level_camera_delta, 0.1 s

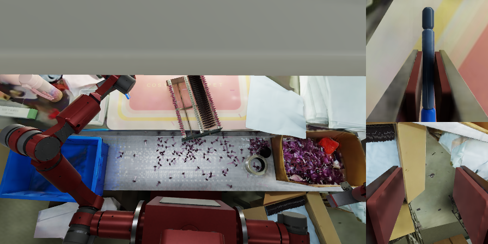R 671 812 -87, 43 89 -16, 89 -38 27, 36. L -311 828 432, -19 94 29, 85 1 52, 8. Base. Camera 1036, 0 96 28, 100 0 0

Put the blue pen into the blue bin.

R500500500500500500499 L493495498500498500492 B500500500
